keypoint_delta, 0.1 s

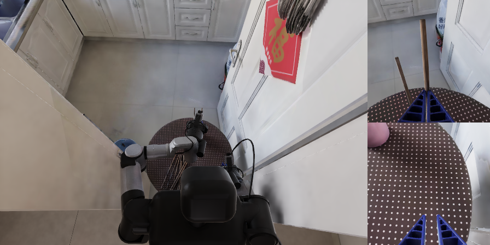R 238 1203 244, -7 74 67, 100 0 9, 16. L 87 1072 482, 24 50 83, 96 1 -28, 5. Camera 1314, -1 92 39, 100 1 0

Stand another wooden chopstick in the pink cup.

R500500500505500500496500499 L500534499495500502504500499
